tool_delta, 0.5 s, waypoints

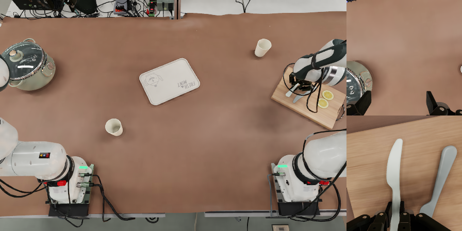R 653 1008 556, 0 100 0, 73 0 -69, 17. L -476 651 746, -4 100 2, 98 4 -19, 89. Camera 1040, -1 93 37, 100 1 0

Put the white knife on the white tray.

R439426452500500499484
